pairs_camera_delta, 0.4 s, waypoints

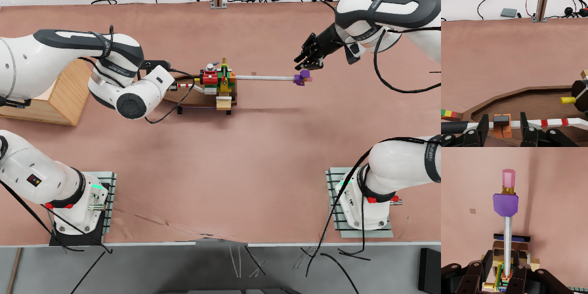R 278 -298 952, -53 30 80, -1 94 -35, 30. L -213 -238 983, 3 -40 92, 100 2 -2, 44. Camera 1027, 0 -37 -93

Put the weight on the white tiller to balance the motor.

R: position x=+0 y=+0 z=+0 grip=+1 | L: position x=-3 y=+0 z=+1 rotation rx=-0.5 ry=-0.2 rz=+0.0 grip=-1
